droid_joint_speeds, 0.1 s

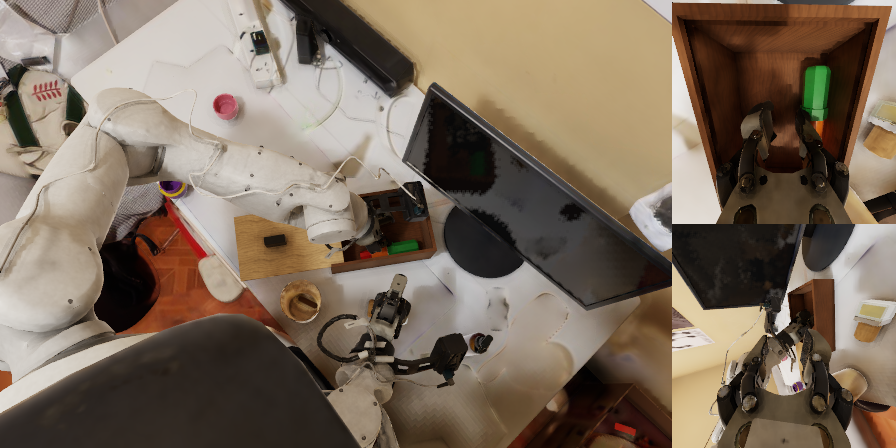R joints -68 -62 25 -125 41 38 -49, 359 40 197, 78 43 -45, -34 -32 -89, 47. L joints 37 -47 -11 -94 25 24 -42, 438 154 27, 40 -21 -89, -45 -89 1, 28. Camera 200 -2 1041, 17 22 -96, 79 -61 0

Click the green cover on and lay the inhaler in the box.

[0.00, 0.00, 0.00, 0.00, 0.00, 0.00, 0.00, 0.60, -0.07, 0.09, -0.04, -0.19, -0.02, 0.05, -0.14, 0.77]
